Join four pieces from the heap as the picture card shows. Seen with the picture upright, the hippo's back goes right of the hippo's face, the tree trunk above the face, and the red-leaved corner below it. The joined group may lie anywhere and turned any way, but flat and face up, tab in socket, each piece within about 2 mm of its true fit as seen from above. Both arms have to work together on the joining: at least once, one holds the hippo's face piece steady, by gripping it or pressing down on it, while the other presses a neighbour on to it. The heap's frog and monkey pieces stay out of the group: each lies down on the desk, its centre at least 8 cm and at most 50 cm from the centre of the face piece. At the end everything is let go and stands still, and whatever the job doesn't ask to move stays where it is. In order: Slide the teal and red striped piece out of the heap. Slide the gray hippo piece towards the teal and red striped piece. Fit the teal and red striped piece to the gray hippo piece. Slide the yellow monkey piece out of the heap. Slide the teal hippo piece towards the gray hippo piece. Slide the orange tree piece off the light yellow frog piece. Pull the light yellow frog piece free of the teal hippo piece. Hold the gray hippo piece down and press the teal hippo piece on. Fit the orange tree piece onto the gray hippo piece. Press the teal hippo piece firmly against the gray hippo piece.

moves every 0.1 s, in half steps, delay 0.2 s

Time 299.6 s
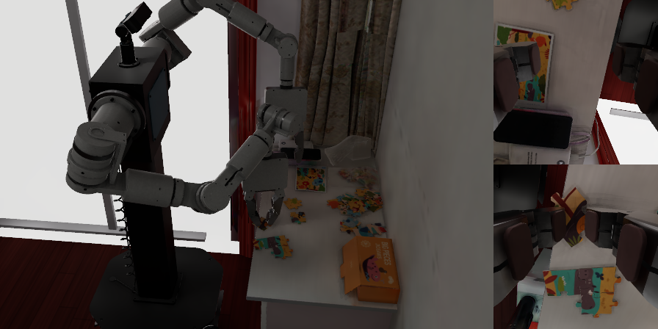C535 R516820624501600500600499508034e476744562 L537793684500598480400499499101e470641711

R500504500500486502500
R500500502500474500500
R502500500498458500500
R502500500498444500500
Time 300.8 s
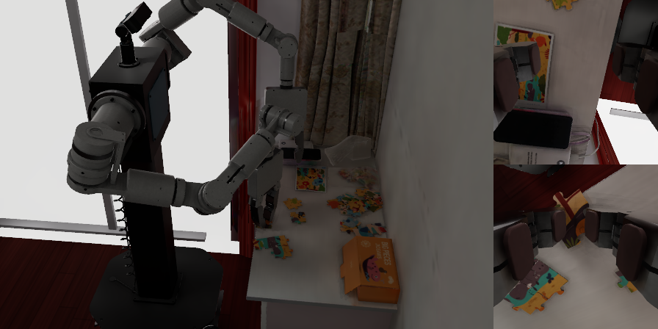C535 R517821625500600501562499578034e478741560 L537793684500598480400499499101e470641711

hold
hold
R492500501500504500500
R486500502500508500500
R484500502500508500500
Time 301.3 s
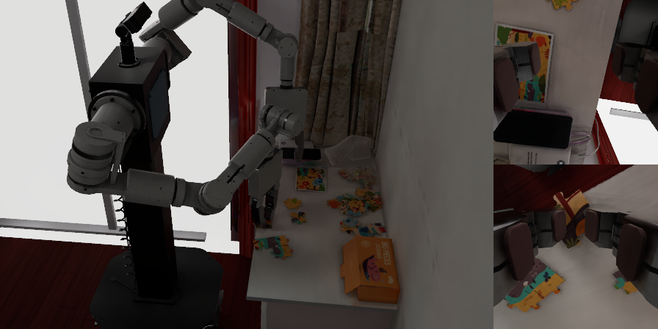C535 R517821625500600501560499580034e478741560 L537793684500598480400499499101e470641711

R486500502
R492500501
hold
hold
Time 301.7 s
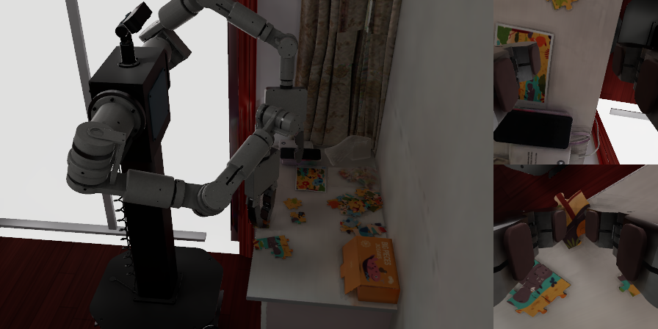C535 R514821625500600501563499578034e477742559 L537793684500598480400499499101e470641711

hold
R500498500
R500494500
R498490500500502500507
R496488500500502500507
R488486501500490500520
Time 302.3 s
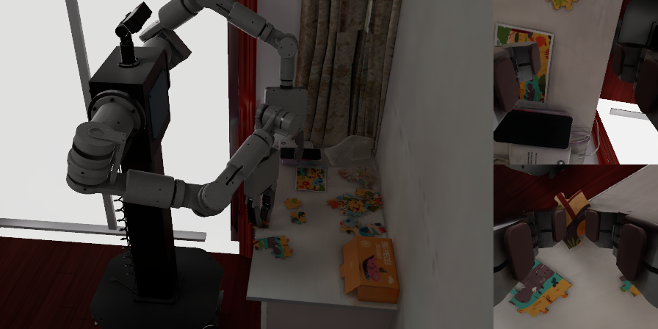C535 R514820624500600501564499577037e477742559 L537793684500598480400499499101e470641711

R480484502500478500522
R474492503500462500525
R470498502500450500518e494514501
R472500499498452500522e492516501
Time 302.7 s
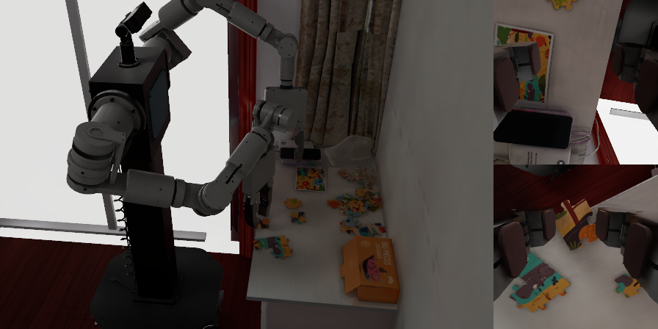C535 R511817625500600501554499584066e477742559 L537793684500598480400499499101e470641711

R472502501500456500516
R482502502500466500513
R490506499500476500507
R496508498500488500500
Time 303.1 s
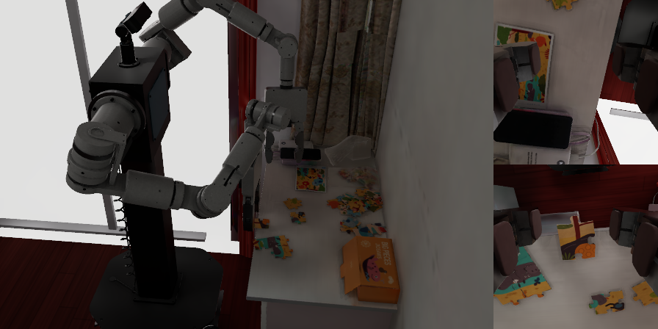C535 R505817625500600501523499597098e476744559 L537793684500598480400499499101e470641711

R502510498
R502506500
Re495508509
Re495508509
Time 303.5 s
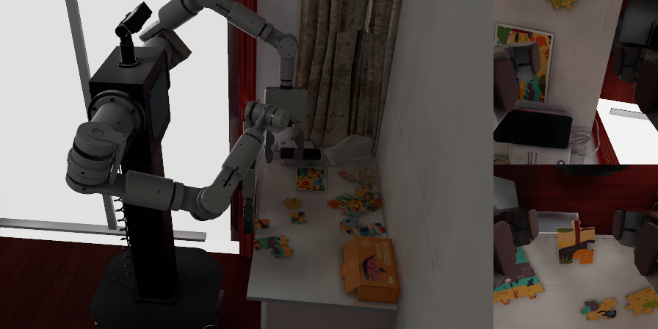C535 R504819625500600501515500599101e476744558 L537793684500598480400499499101e470641711

R498500502
hold
hold
hold
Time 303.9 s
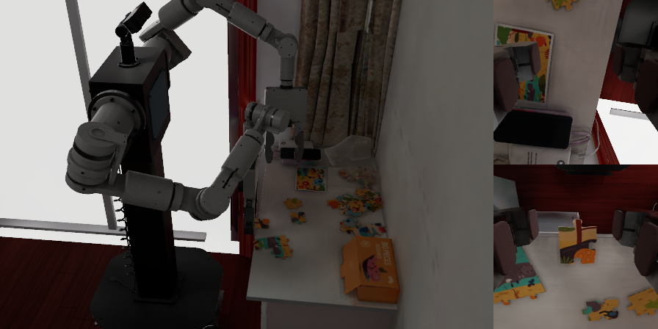C535 R505820624500600500515500599101e475745559 L537793684500598480400499499101e470641711

R498504502
R498508504500498500500
R498510504
R500508502
R500510500
R500510500
R500510500
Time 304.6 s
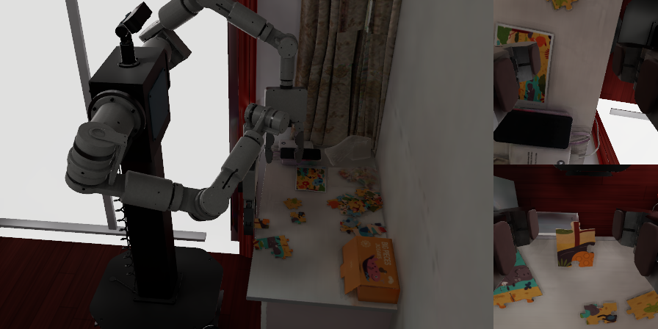C535 R504821625500600501514500599101e475746559 L537793684500598480400499499101e470641711

R500510500
R500506500500498500483
R498502500500498500483e495510507
R500502498500500500490e493510509
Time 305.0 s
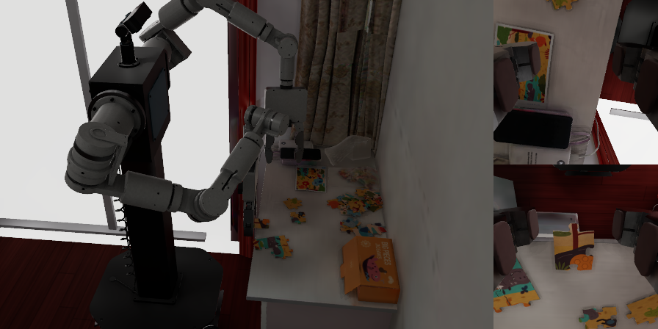C535 R504823626500600501514499599091e474747559 L537793684500598480400499499101e470641711

R498504502500500500487
R498504500500500500485
R500502500500500500490
R500502500500500500496
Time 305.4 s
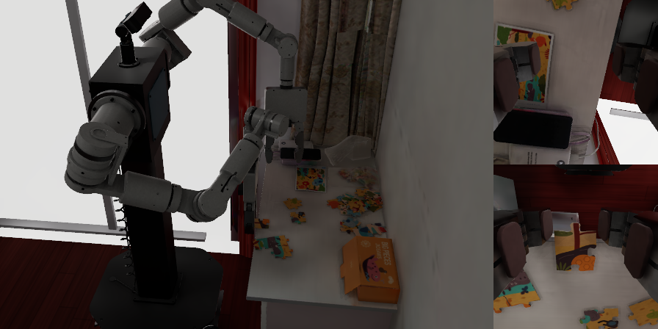C535 R504824625500600500514500599064e474749560 L537793684500598480400499499101e470641711

R500502500500500500490
R500502500500500500506
hold
hold
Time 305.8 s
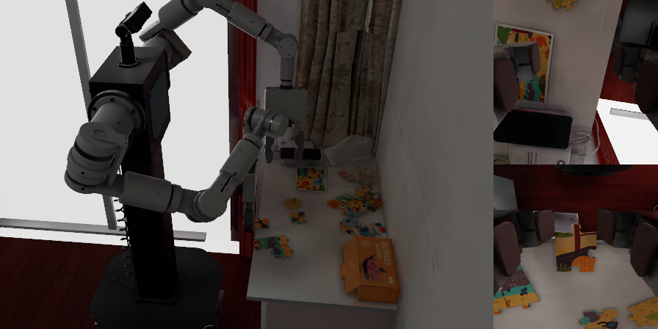C535 R504824625500600500514500599049e473749560 L537793684500598480400499499101e470641711

hold
R500496500
R500492500
R504488500
R506486499
R510482499
R512478499
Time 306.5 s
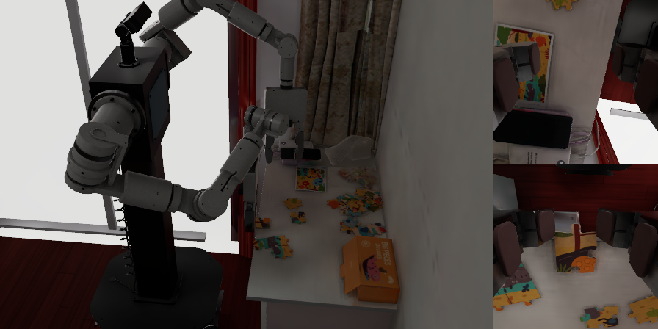C535 R505823625500600500514500599049e474748560 L537793684500598480400499499101e470641711

R508482499
R506488501
R502494500
R500498500
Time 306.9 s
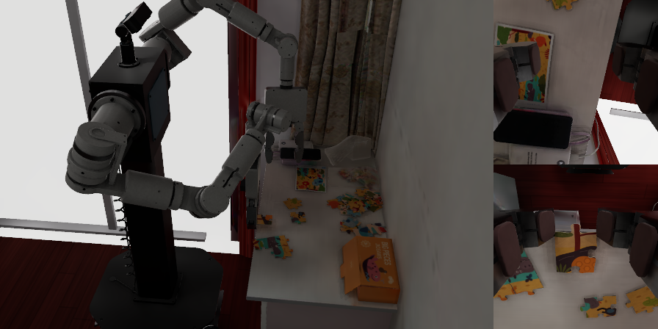C535 R507819624500600500514500599049e475745560 L537793684500598480400499499101e470641711

hold
hold
R502492500500504500500
R504484500500506500500
R510488497500514498500
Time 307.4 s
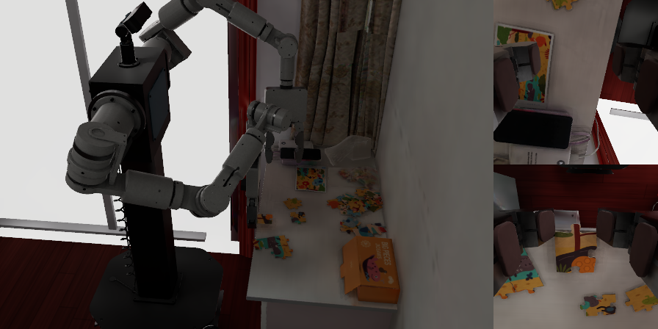C535 R507818624500600500514500599049e476745560 L537793684500598480400499499101e470641711

R513494494500522498500
R519498494502530498500
R523498491502538496500
R529496488502548496500
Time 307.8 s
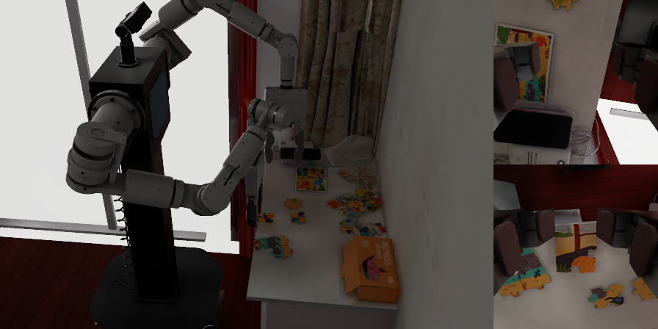C535 R509816624501600500527500596049e476744561 L537793684500598480400499499101e470641711

R533496488503554496500
R537496486505562493500
R540496483505568493500
R540494483505568495500
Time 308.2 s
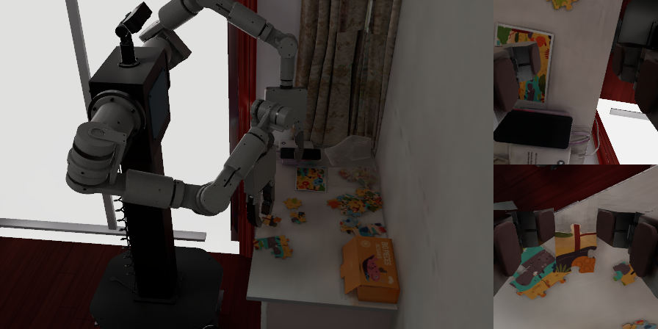C535 R514815622504600501555497583049e476744560 L537793684500598480400499499101e470641711

R540494483507568495500
R542494485507570495500
R542496485509570495500
R542494485509568495500
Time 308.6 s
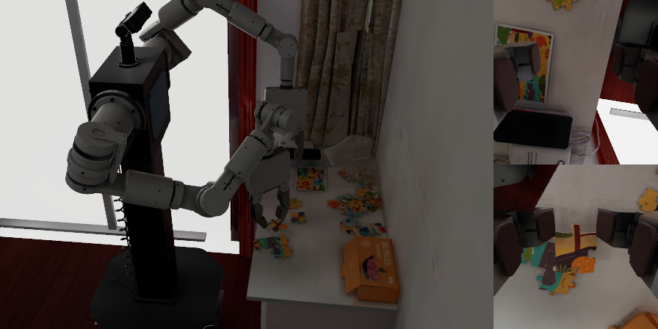C535 R524814617510600501592491537049e475746559 L537793684500598480400499499101e470641711

R541494485509568495500e504494483
R541494485511568495500e507490477
R544496479511568495500
R544496481513568494500
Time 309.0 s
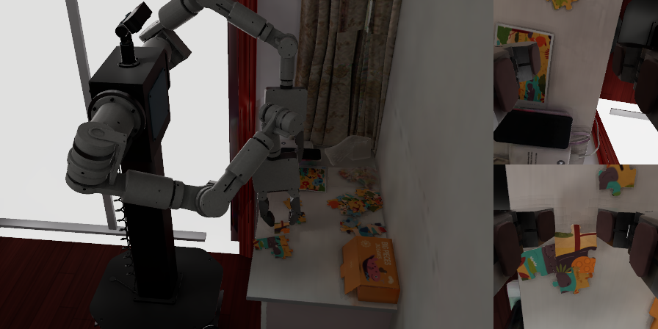C535 R533813615514599503598486485049e475746558 L537793684500598480400499499101e470641711

R542494485513568494500
R541494485516568496500e506488479
R541496485516568496500e509484471
R541496475513562494500
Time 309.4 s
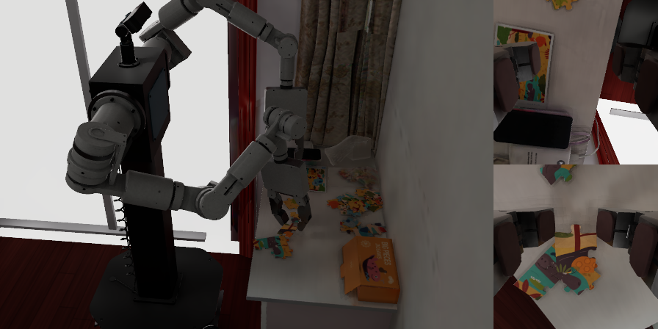C535 R542812611520598503576487436049e475746556 L537793684500598480400499499101e470641711

R536496484514556496500
R529498488512546499500
R523496491510538497500e506488481
R517496494510530497500e507486473
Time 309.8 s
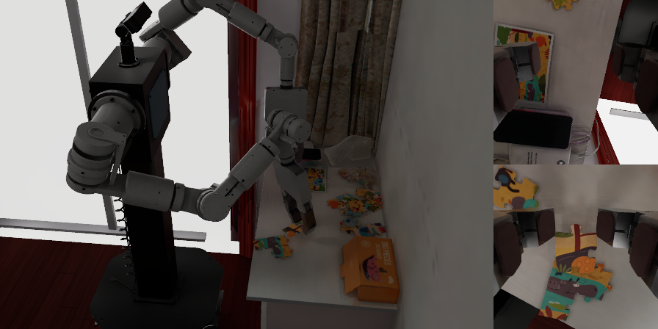C535 R550811607524597503540493409049e476745553 L537793684500598480400499499101e470641711

R518500486506524497500
R509508491504518500500
R503514496504512500500
R500516498502506500500
